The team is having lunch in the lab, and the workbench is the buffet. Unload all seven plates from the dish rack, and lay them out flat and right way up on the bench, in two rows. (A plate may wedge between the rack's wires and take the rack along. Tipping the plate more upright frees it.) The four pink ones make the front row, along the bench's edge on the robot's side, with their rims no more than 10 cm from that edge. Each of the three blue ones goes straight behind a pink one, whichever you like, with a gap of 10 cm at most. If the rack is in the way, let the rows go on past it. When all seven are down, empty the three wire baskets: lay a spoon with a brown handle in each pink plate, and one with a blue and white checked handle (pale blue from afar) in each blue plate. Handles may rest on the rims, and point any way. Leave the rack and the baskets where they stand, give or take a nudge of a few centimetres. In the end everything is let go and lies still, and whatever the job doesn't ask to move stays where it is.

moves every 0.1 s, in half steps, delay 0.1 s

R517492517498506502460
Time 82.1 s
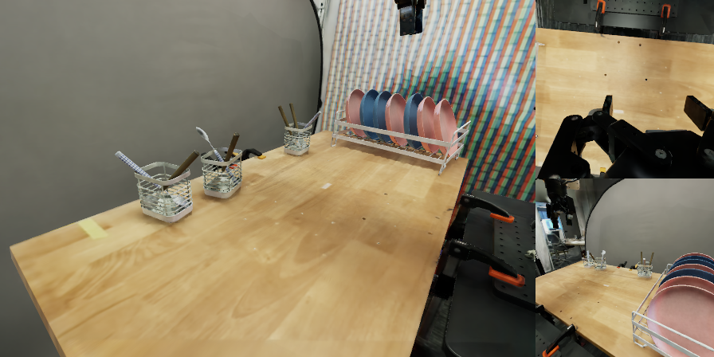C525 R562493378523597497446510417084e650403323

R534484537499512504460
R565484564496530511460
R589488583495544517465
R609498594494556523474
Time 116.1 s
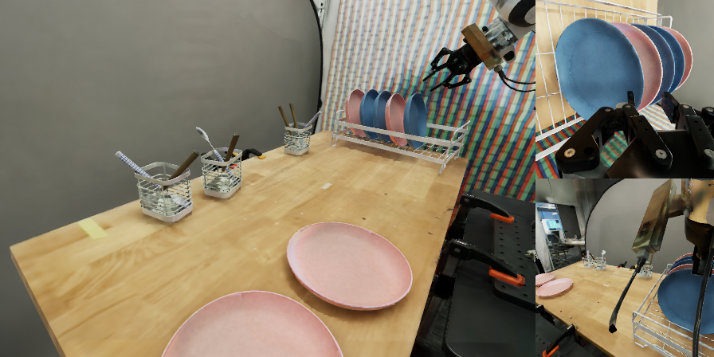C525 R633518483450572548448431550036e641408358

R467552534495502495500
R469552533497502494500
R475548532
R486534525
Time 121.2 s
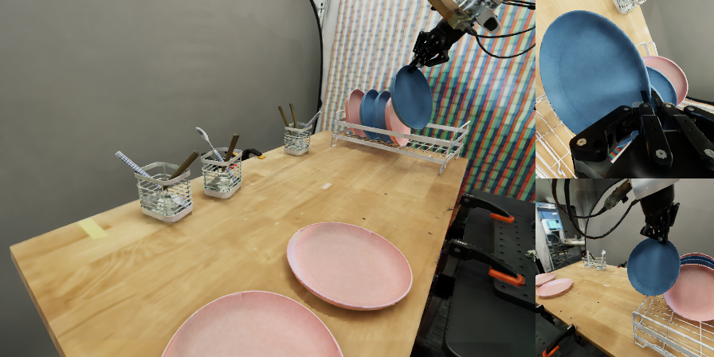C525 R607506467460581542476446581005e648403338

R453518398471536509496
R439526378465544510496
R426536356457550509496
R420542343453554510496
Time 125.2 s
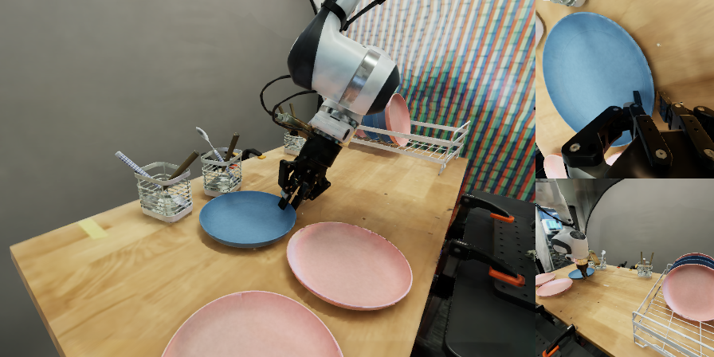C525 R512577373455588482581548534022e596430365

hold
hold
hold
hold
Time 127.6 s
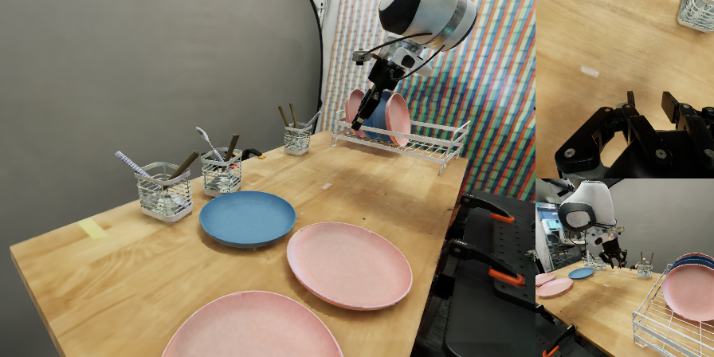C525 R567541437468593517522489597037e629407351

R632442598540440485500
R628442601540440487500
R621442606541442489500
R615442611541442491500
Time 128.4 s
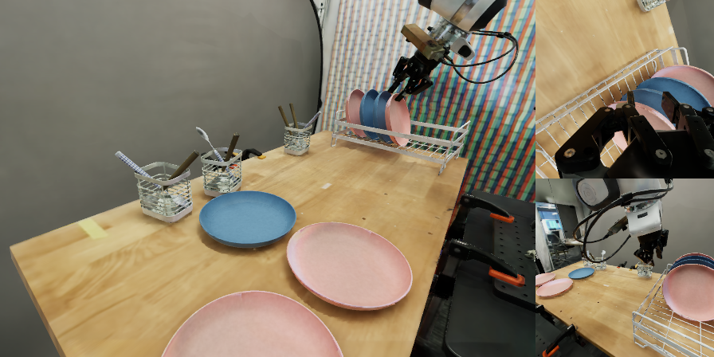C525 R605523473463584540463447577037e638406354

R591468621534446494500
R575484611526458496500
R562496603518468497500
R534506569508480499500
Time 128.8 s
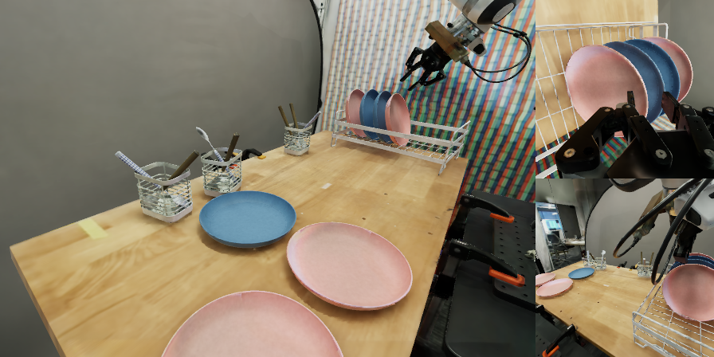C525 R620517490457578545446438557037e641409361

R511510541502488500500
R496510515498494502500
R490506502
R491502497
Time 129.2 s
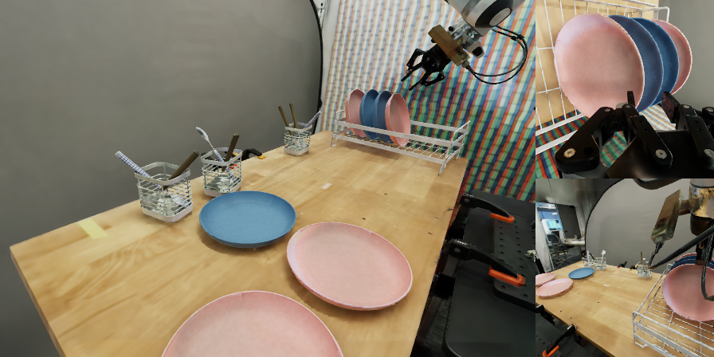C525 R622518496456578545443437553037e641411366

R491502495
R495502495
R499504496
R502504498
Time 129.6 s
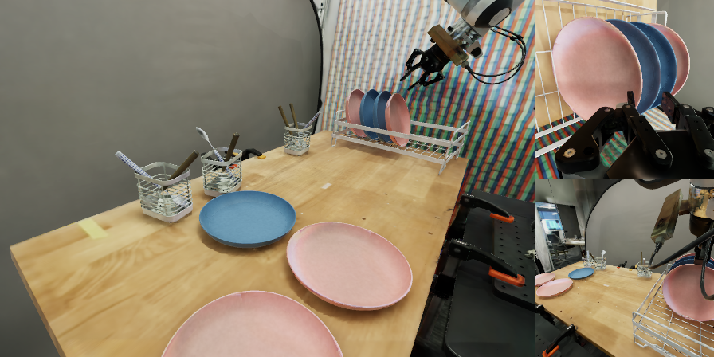C525 R621518495454577544443437553037e641411366

hold
hold
hold
hold
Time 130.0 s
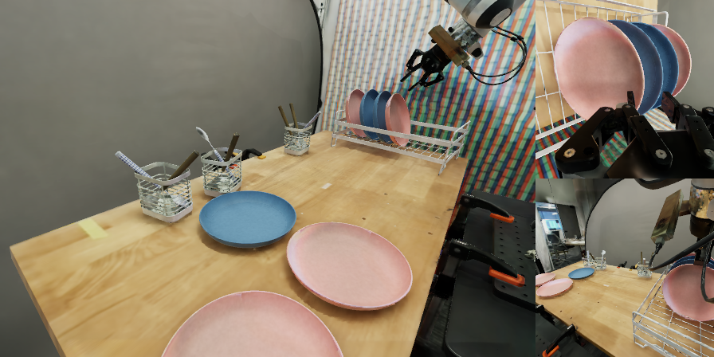C525 R621519495454577543444437553037e641411367

hold
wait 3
R491514510498502498500
R483530519495502497500
R476544526495502495500
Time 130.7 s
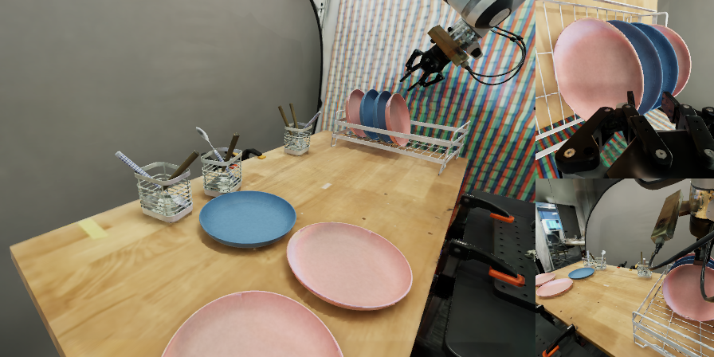C525 R620520495454578543444437554037e640412368

R473552531497504492500
R477552532497504492500
R481546530499504494500
R488530524
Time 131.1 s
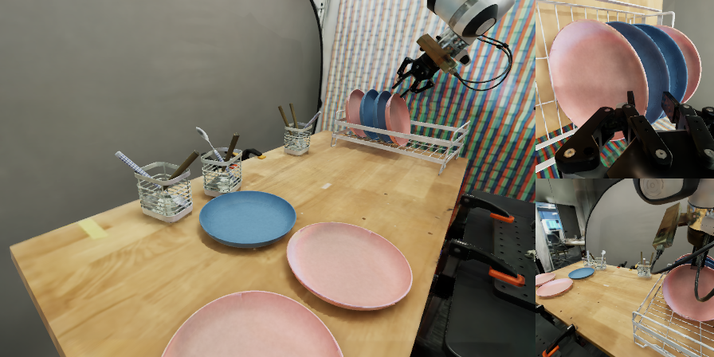C525 R616527499455580541443440555037e638415373

R497516519
R500506514
R502500510
R501500508502502500464
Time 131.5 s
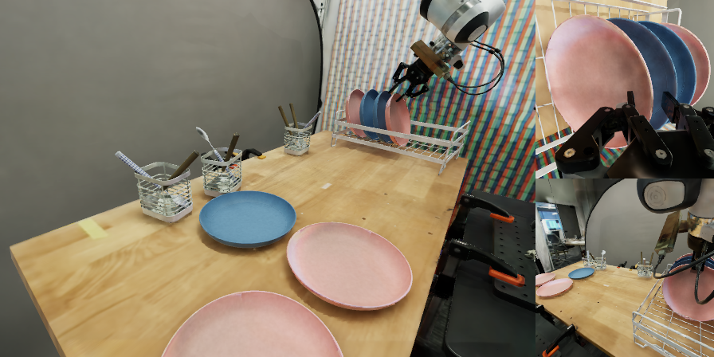C525 R615529500456580541442440555037e637417376

R501500506502502500464
R501502506502502500468
R501502504502502500477
R501500504502502500487
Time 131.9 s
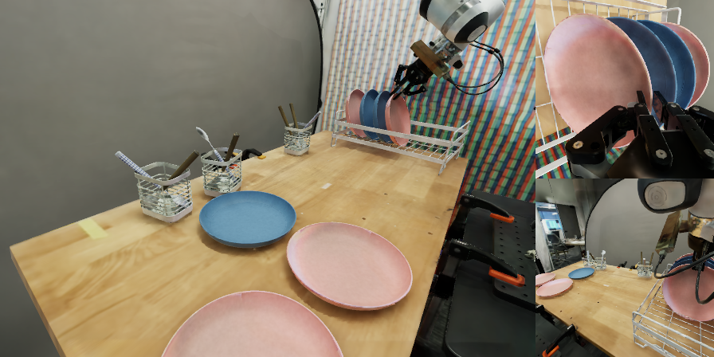C525 R615529501456580541442440555006e637417376

R501502504502502500494
R510492496507502505494
R518484487514502512494
R523466480517502515494
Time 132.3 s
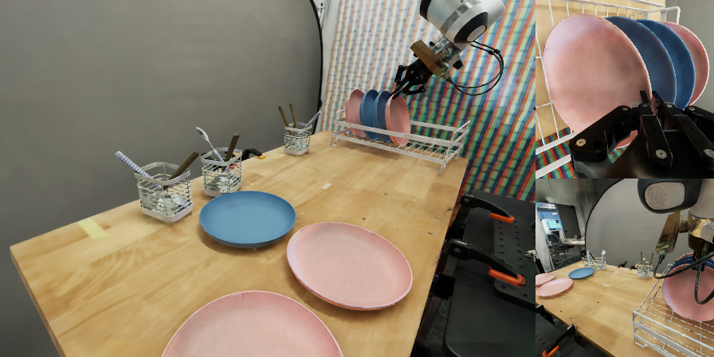C525 R615529501455578543445438555007e638417376

R524450474519500515494
R516424475516496510494
R504402477513494508494
R491384483511494506494
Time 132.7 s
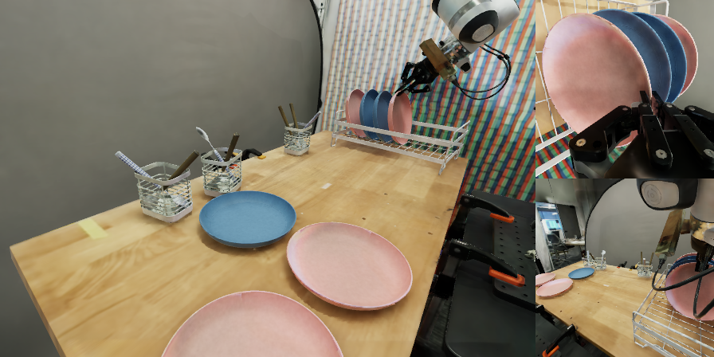C525 R619523501451572549450431552006e640415373

R485380482507494505495
R488414478
R494448475
R497478472
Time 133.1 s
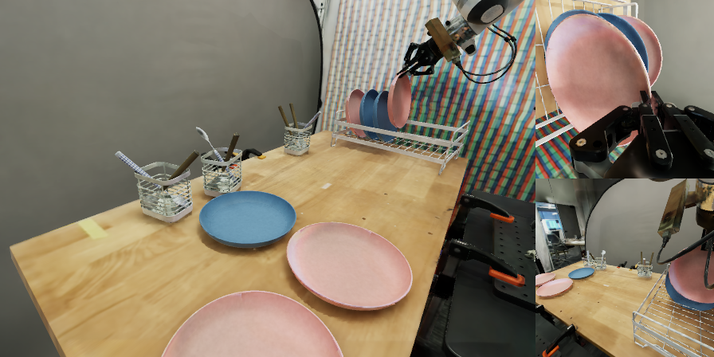C525 R617509503449569552451427548006e641412367

R499496472
R499498472
R500496474
R500492478
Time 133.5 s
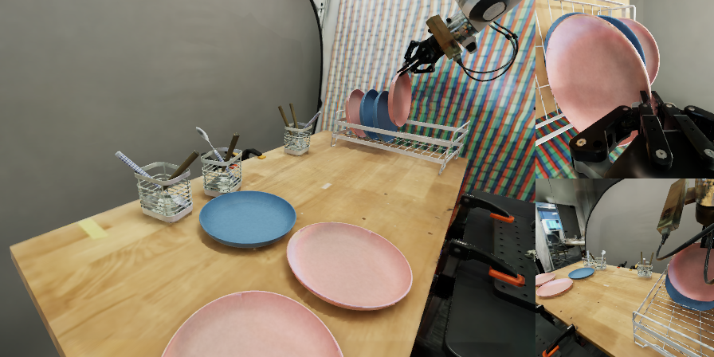C525 R617510501449570550450428549006e641411366

R501490484
R502490489
R501496494
R502500498
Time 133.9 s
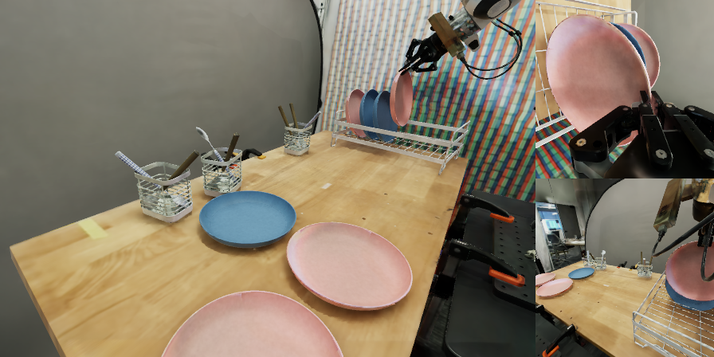C525 R617508499448570550450428549006e642410364

hold
R501504504
R499502504
R499502506
R499502506
R501502506
R501502506
R501502506
R501502506
R486486490491504493495
R471470474484506486495
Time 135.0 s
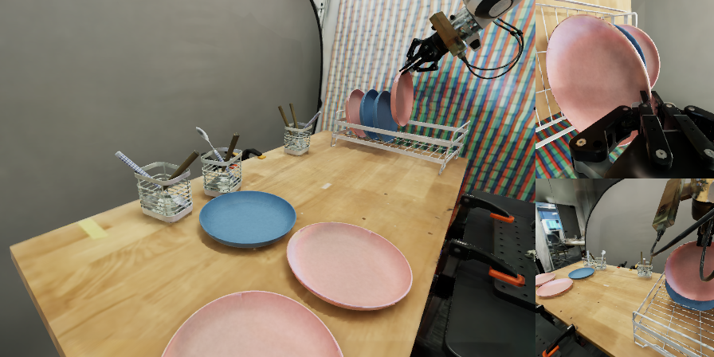C525 R617508498449571549449429550006e642409363

R445470436472512480495
R421474403466516475495
R409498365459520470495
R409522341456522467495
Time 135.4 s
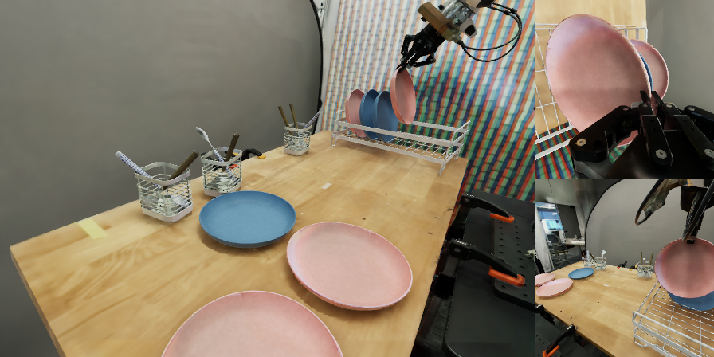C525 R607507489461585536444447563006e640407358

R413542330454522465495
R421554325452522465495
R425560330450522468495
R428564335450522468495
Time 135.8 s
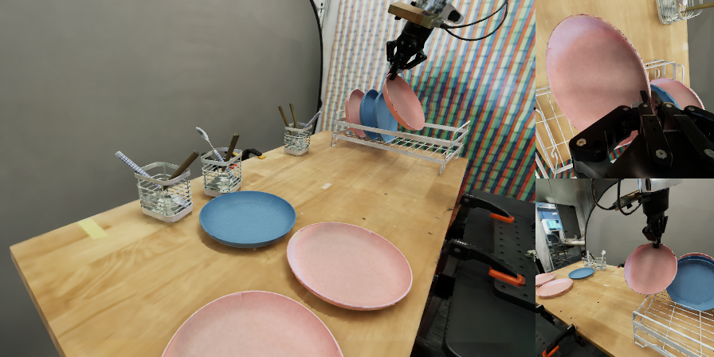C525 R593515465481597515443476579006e638405351

R429566339450520466495
R426570344450520466495
R423578353449520464495
R420584361449518464495
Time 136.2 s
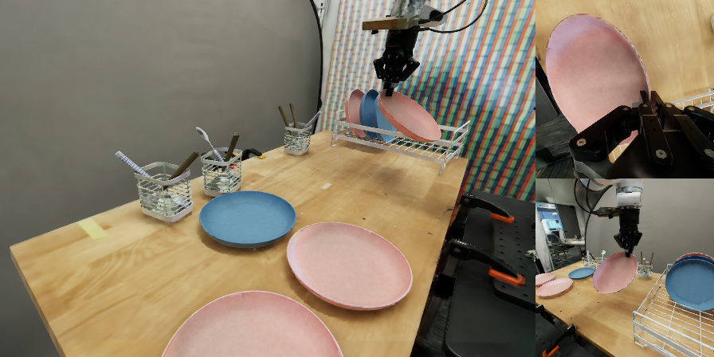C525 R582525439499599490451508587006e634406352

R418592370447518464495
R417598376447518464495
R418610384452516467495
R416618386455514471495
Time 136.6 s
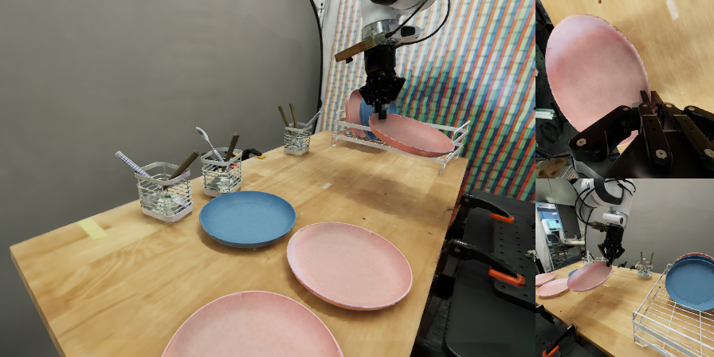C525 R572539418515593465463538585006e625412361

R420626398467512481495
R424630405474510490495
R437624425483508497495
R448616444490506500495
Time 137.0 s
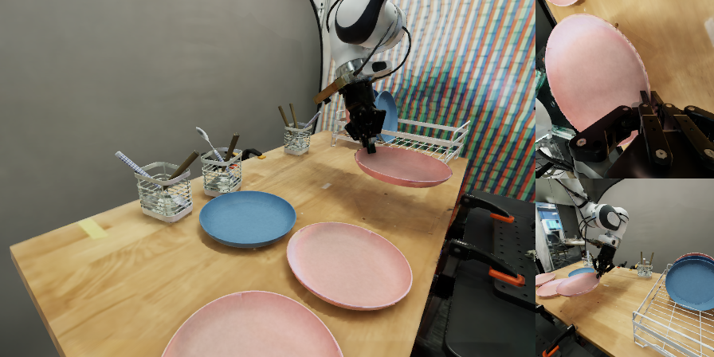C525 R564559404523585453470552580006e615421372

R460596464494506503495
R466580477496504503495
R471560486497504505495e464536514
R474548492497504505495
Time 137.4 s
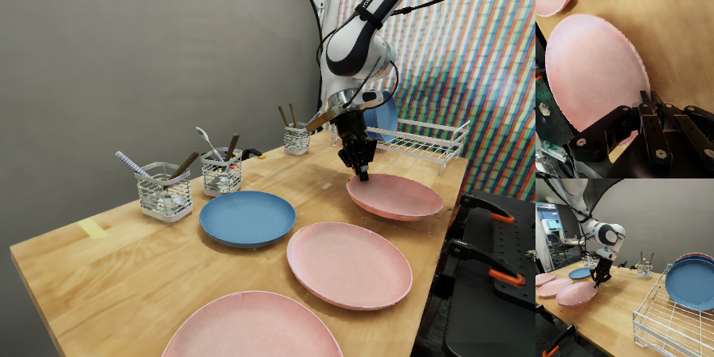C525 R562573399523584452471553579006e609428377

R477532496
R479520495
R481512495
R483506495
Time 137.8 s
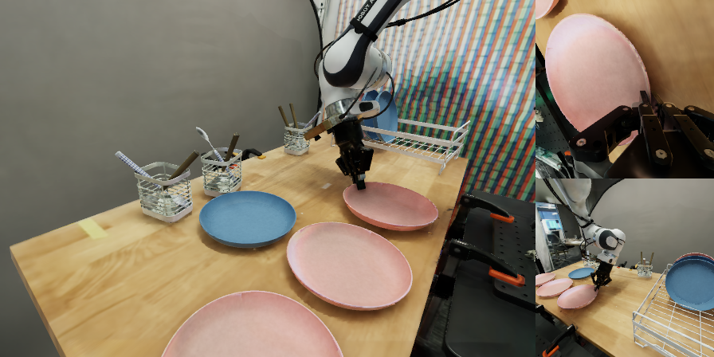C525 R561576399523584451471554579006e607431378

R483506495
R483506495
R483506495499502504517
R483508493499502504517
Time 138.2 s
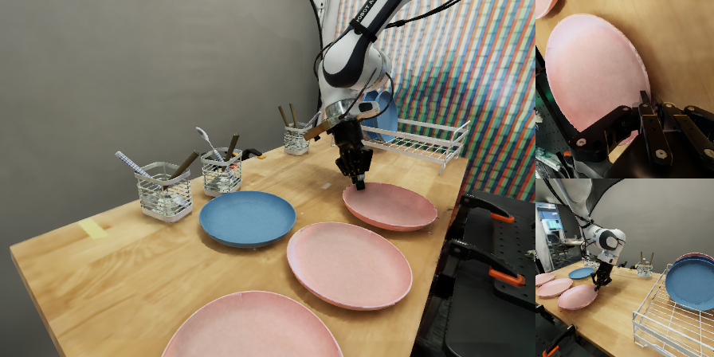C525 R561577400522584451471553580007e607431378

R485508492499502504516
R485508492499502504506
R485508492
R487506494
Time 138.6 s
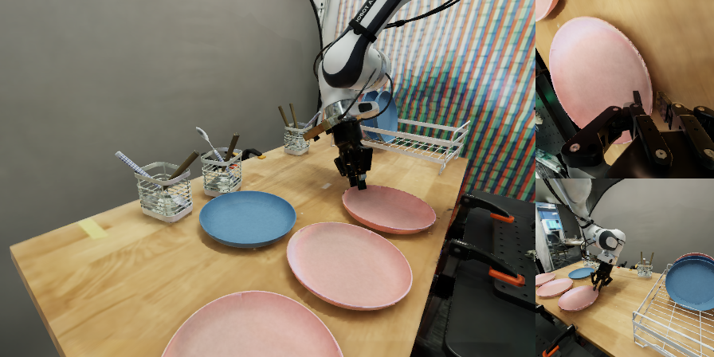C525 R560577399521585451472553580023e606431378

R491504497
R496502501
hold
hold
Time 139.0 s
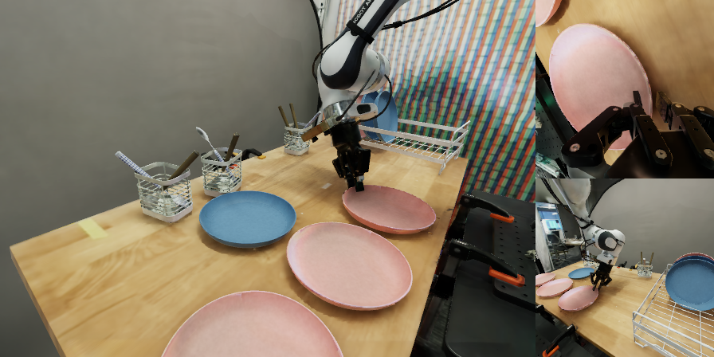C525 R559578399521585451471553580023e605431377

hold
hold
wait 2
R500480512
R498458525
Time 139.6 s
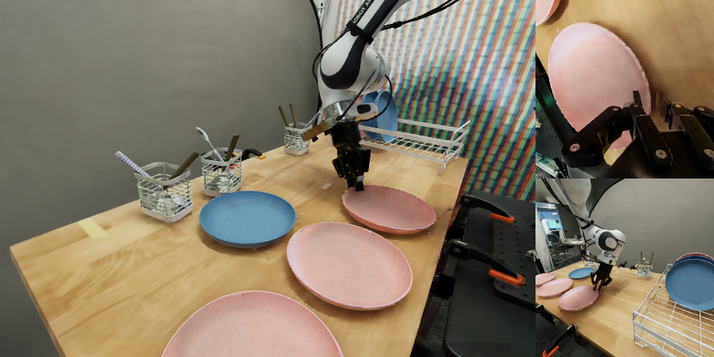C525 R559577399520585451471553580023e606431377

R511432553507496505514
R528410574514494510514
R557394600527488518511
R580386617538484522500
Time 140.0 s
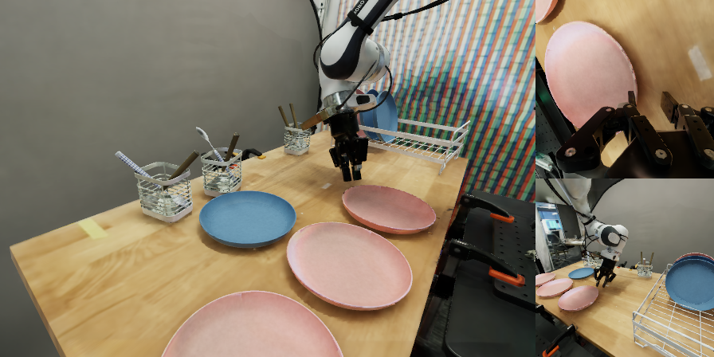C525 R558570410516588456467547582037e609427375

R599388624545482525500
R611392622549480526500
R614398617551480526500
R614404615551478526500
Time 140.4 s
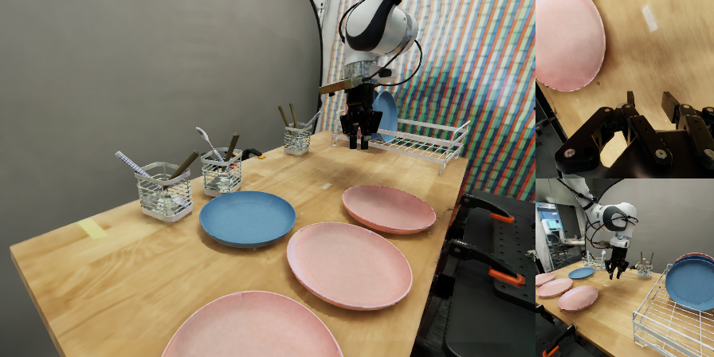C525 R569555433503598478455521587037e620417369

R612408611551478526500
R610412612549478526500
R605414610549480528500
R601416609548480531500
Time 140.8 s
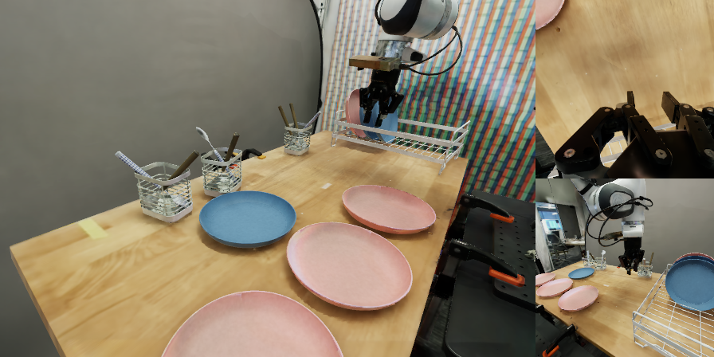C525 R584542455488599504446490583037e630411363

R597416612547482529500
R596418614547482529500
R590420617547482529500
R585422622547480529500
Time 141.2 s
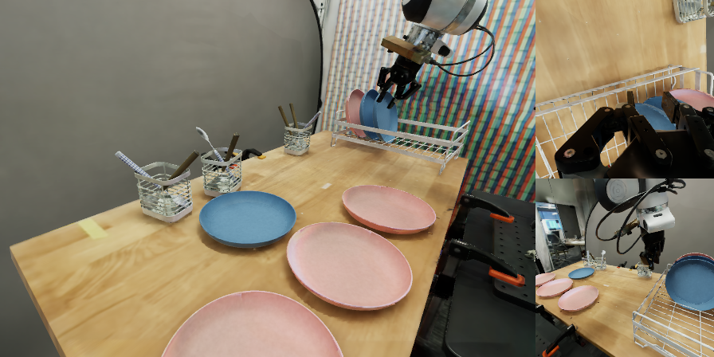C525 R599530474470592526444461573037e636409361

R575426625547480527500
R570434628545482525500
R552456619533484519500
R541474613525486516500
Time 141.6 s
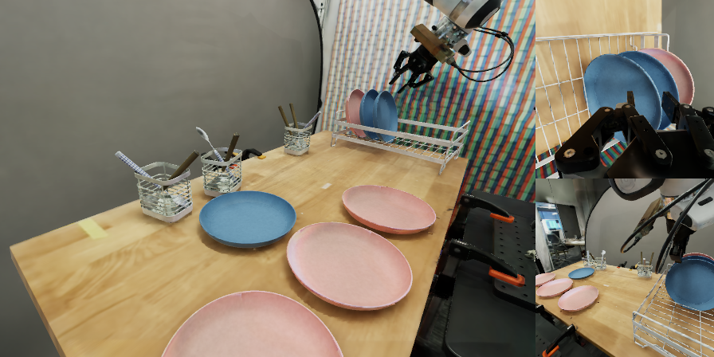C525 R612519492456579543445439557037e641410365

R519490580514492510500
R502500548507494505500
R491504522
R487500508
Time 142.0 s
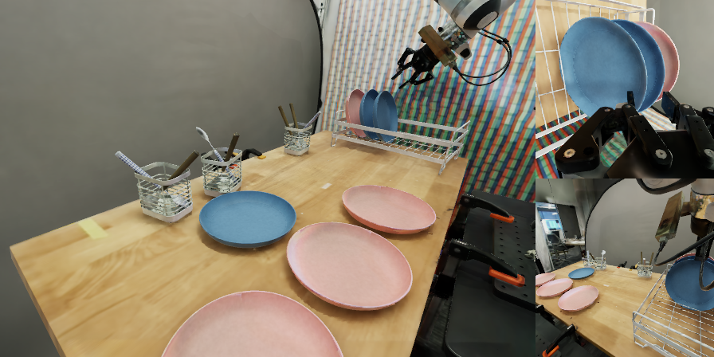C525 R615518501452575546445434551037e643413370

R492498503
R496496503
hold
hold
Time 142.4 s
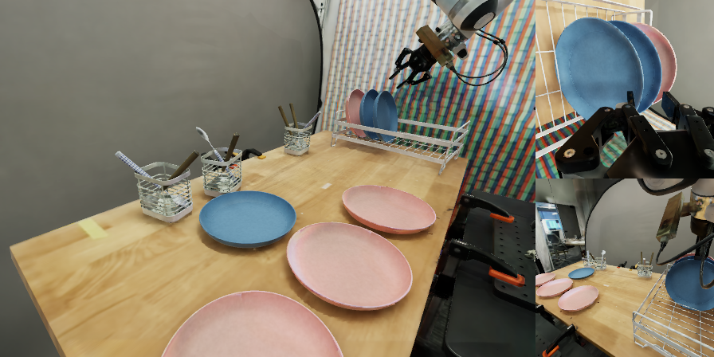C525 R614517502452574546445433551037e643414371

hold
hold
hold
hold
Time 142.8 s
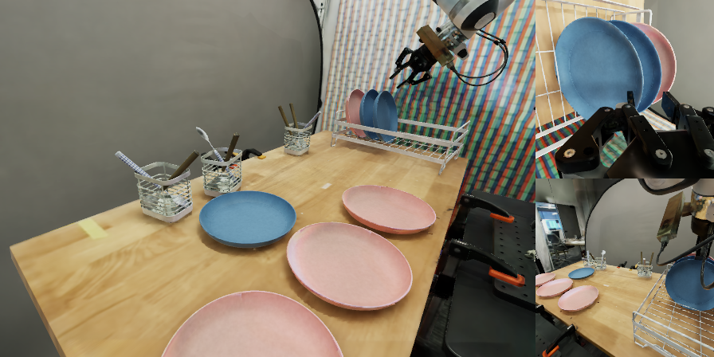C525 R614517502451574546446433551037e643414372

hold
R489516510498502498500
R481532519
R472546527495504497500
R469554533495504495500
R473550535497506494500
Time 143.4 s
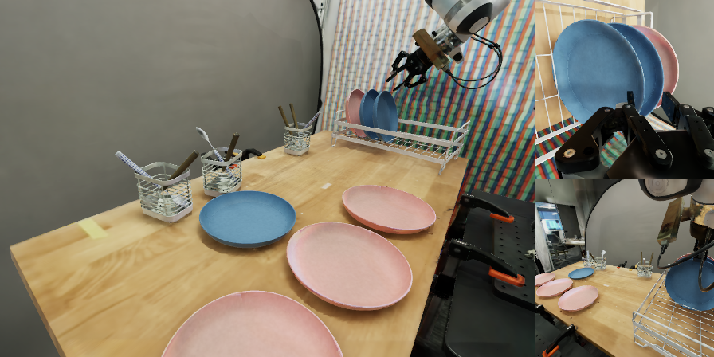C525 R610522504450575544445434551037e643416375

R475544534497506494500
R484530527499506494500
R493518521499506494500
R498508514499506496500
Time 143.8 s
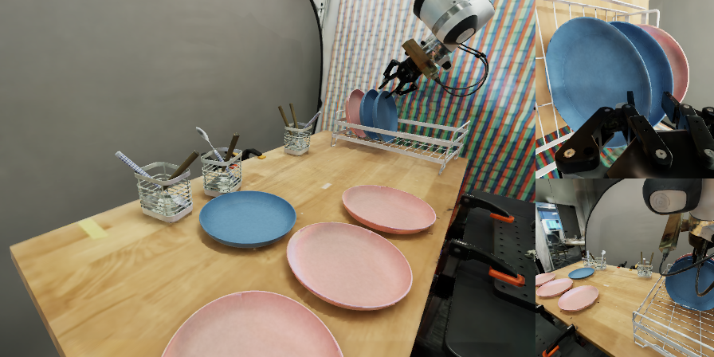C525 R607528507451575544445434551037e641419380

R502502510499506496500
R501502508499506496464
R501502506499506496464
R501504506499506496467
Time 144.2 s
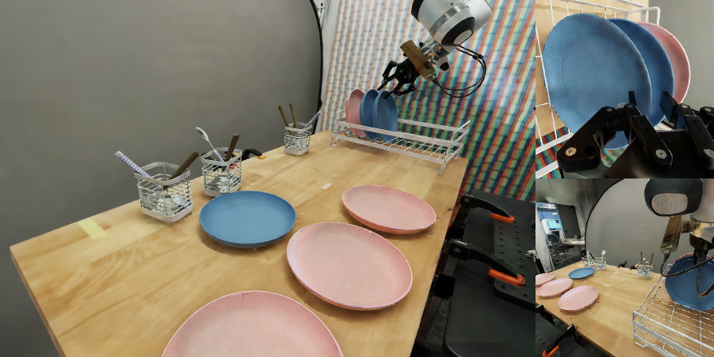C525 R607528508451575544445434552024e641420381

R498504502499504496477
R498504502499504496486
hold
R507494495502502502500
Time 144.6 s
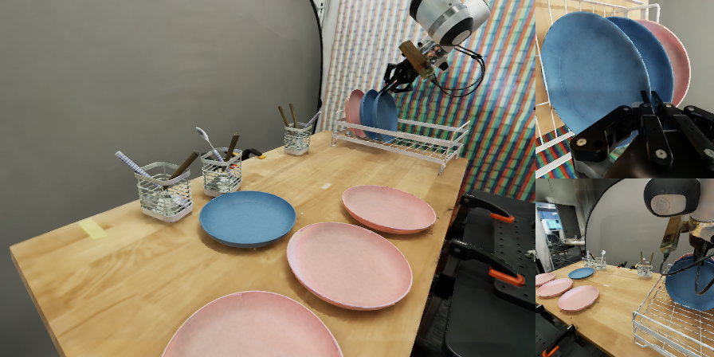C525 R607528508453576545445435552005e641420381

R514484488507502507500
R518464485510502511496
R517446483512502512496
R512422486512500510496
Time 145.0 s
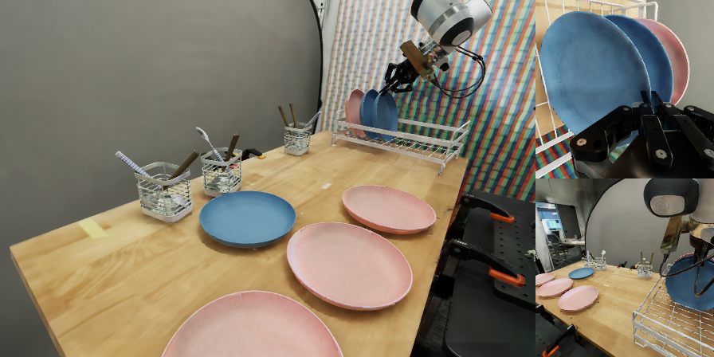C525 R608527509451573547448432552005e642420380

R499402484509498507496
R489394484505496505496
R485394480503496506496
R488426478
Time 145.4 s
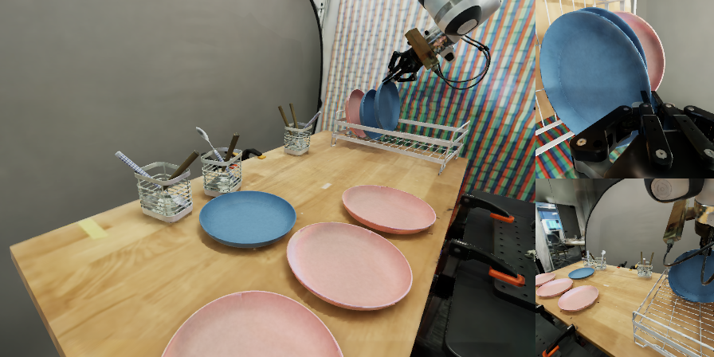C525 R608514511450570551450429549005e642417377

R494456477
R498482474
R500494474
R500496474
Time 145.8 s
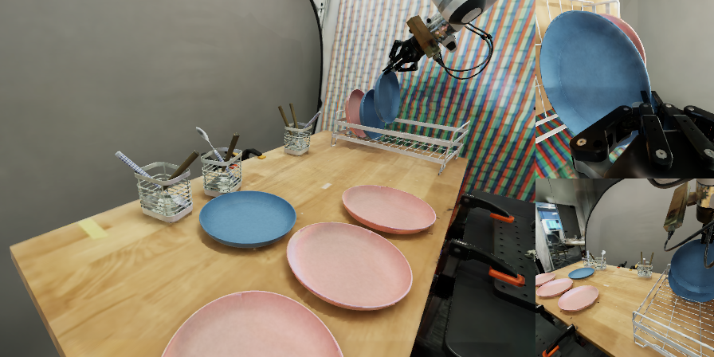C525 R607509511450569552450428548005e642415374

R500494476
R500492478
R503490483
R502492489
